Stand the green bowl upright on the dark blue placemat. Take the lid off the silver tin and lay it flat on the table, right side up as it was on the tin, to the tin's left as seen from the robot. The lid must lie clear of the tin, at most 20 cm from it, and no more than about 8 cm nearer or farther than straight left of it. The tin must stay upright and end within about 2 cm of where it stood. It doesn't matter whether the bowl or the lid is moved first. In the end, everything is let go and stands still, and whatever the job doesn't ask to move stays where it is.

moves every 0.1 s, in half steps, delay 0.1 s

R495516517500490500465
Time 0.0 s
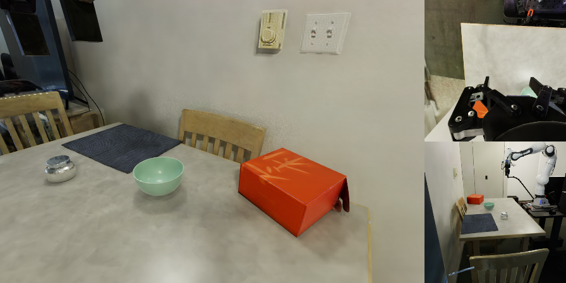C524 R467504300512599492414514550088e363425234

R489532534500478500465
R482550555500466500468
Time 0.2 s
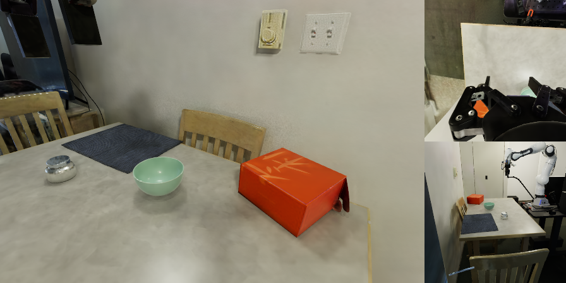C524 R466505301512599492414514548079e363425234

R479562567500460500479
R481554559500464500489
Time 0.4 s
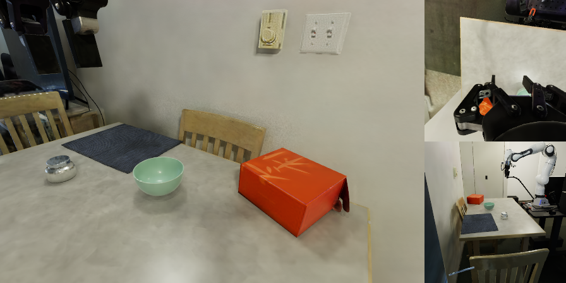C524 R465508305512599493410514541058e363425235

R483556560502462501500
R484556564502460501500
